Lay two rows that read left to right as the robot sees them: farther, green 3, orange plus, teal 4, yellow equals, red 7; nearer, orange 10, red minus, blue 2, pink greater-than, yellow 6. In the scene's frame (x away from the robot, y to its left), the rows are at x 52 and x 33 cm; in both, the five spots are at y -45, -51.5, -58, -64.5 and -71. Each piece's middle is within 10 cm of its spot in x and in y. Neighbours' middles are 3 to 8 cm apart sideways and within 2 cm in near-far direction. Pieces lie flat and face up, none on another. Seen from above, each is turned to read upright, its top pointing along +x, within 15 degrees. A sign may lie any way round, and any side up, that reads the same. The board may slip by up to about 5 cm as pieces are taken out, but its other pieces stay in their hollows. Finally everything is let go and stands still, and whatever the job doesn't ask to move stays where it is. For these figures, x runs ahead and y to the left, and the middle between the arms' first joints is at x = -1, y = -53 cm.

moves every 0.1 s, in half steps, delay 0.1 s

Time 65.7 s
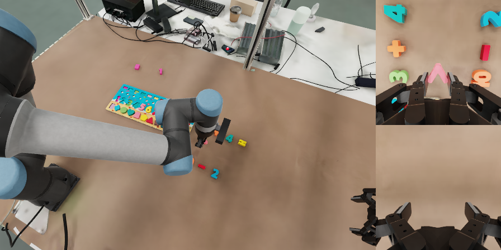C563 R627653252500600500458500409085 L518676320501600500461500408030

L592512359499504502490
L591516360
L576524382499504502490
L561530400
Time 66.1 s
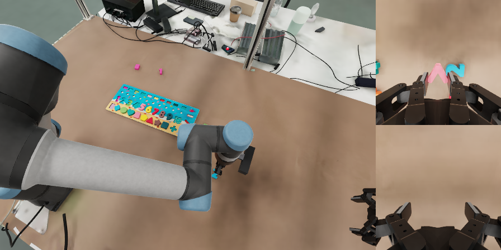C563 R627653252500600500458500409085 L535677295501600500459500409030

L534538440
L520538463
L504538486
L501536492
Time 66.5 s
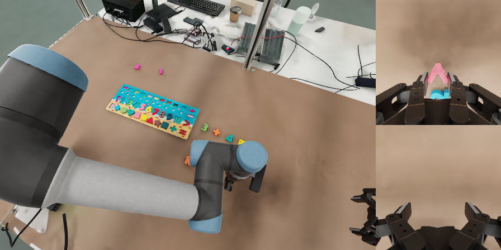C563 R627653252500600500458500409085 L541681285501600500458500409030

L497530497
L497526497
L497518497
L497514497
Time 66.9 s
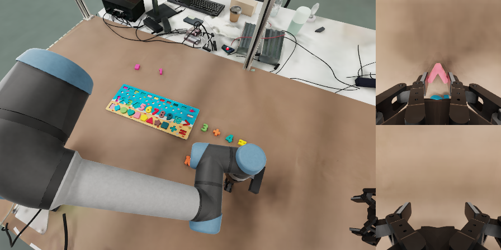C563 R627653252500600500458500409085 L542685285501600500458500409030

L497512497501500503517
L497512497501500503517
L497510497501500503517
L497506497500500500512
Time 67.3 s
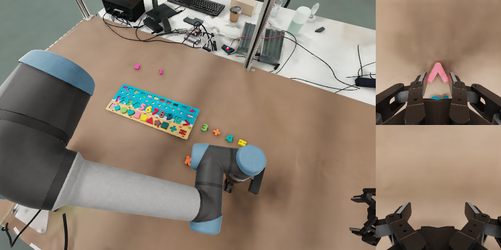C563 R627653252500600500458500409085 L541686285500600500458500409040

L498504499
hold
hold
hold
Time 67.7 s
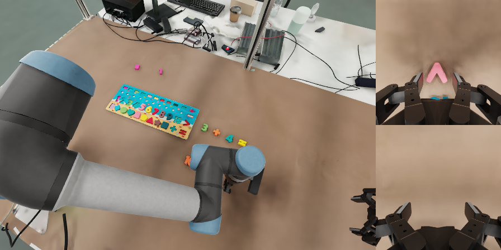C563 R627653252500600500458500409085 L541686284500600500458500409047

L500488500
L500474500
L497454503
L492440508
L473440528
L454450548
